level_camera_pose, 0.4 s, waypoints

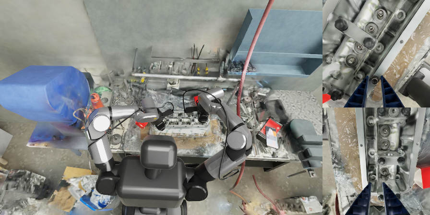R 258 1001 542, 0 100 5, 1 -5 100, 20. L 0 1055 515, 21 97 15, 56 0 -83, 20. Camera 1207, 0 85 53, 100 -1 0
R564750386500600505501495600020 L500764379521597515556500417020

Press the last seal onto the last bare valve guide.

R565750386499600505501495600021 L500758378520597516559501419020
